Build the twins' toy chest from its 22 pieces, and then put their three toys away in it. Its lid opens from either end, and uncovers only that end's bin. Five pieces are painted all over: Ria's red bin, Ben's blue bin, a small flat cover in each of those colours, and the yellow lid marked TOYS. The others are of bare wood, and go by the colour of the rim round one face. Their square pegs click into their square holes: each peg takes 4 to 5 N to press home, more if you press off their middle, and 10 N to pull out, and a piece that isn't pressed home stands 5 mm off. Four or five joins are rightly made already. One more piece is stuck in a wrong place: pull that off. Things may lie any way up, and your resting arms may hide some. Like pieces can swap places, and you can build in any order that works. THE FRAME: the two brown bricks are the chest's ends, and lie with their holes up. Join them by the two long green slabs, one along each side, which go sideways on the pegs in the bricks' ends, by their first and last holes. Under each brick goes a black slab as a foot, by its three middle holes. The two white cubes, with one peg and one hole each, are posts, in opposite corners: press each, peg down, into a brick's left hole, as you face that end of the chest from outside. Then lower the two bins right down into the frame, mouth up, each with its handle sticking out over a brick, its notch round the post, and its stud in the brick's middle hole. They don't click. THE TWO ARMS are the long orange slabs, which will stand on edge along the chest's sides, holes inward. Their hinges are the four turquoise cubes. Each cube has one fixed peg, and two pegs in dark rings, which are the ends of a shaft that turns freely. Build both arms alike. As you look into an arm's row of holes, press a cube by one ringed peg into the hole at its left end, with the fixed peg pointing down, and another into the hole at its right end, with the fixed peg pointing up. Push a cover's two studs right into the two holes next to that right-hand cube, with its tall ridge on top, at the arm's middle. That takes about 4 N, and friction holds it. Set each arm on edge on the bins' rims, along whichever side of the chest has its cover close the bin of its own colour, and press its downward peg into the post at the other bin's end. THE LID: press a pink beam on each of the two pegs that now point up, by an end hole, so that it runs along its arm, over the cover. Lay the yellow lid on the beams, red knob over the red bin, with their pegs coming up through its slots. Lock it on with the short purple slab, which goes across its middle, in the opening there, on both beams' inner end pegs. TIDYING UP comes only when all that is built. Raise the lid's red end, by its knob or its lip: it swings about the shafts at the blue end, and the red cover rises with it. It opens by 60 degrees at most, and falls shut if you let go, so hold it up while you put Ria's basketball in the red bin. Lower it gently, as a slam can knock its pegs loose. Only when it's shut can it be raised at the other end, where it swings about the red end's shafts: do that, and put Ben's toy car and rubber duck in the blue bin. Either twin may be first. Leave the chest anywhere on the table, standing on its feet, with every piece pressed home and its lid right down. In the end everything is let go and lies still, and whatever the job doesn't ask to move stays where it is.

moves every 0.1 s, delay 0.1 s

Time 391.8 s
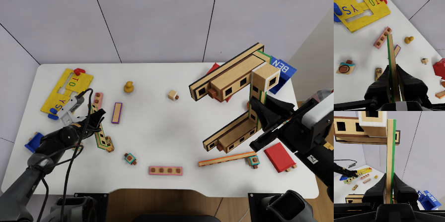C567 R543606305443509582582495558016 L429682321510584554574458552015

R484494511514497494490 L543485488496504484490
R482495510514496494490 L543484487496505485490
R480496508515496494490 L543483485496505484490
R480497507514495494490 L542482485496505485490
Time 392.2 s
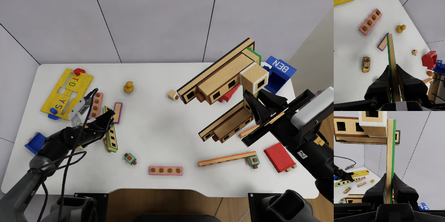C567 R539603308440500580579481559016 L442680317526583549568449552015

R478499506514495494490 L542481483496506485490
R477500505514494494490 L541479481495507485490
R477502505514494494490 L539479480495506485490
R476504503513494494490 L539477478495507485490
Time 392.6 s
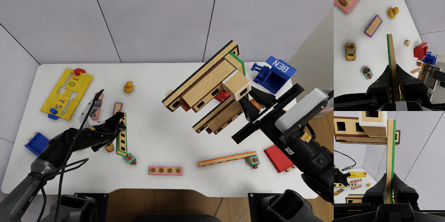C567 R533601310436491576574465558016 L455676312541581542563441551015

R474506502513493494490 L539476477495507485490
R474508500512492494490 L537476477495508485490
R474510499512492494490 L536475475494508485490
R472513497512491494490 L535473473495509485490
